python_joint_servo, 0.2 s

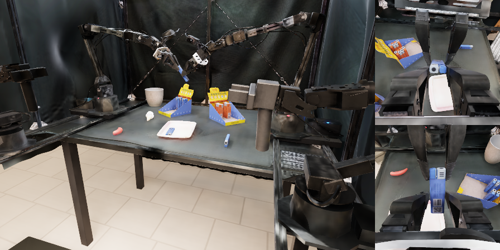R joints 0 -11 25 -2 21 2, 2 -3 252, 1 80 -60, 100 -1 -1, 25. L joints 0 -17 28 4 24 -8, 2 29 275, 0 -81 -58, -100 -5 6, 24. Camera -979 -378 350, 89 33 -32, 35 -94 0
right.servo_j([0.002, -0.196, 0.442, -0.027, 0.369, 0.034])
right.gripper.move(0.025)
left.servo_j([0.002, -0.290, 0.484, 0.064, 0.417, -0.135])
left.gripper.move(0.024)

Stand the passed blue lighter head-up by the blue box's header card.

right.servo_j([0.003, -0.196, 0.442, -0.025, 0.369, 0.035])
right.gripper.move(0.000)
left.servo_j([0.002, -0.290, 0.484, 0.058, 0.417, -0.131])
left.gripper.move(0.000)
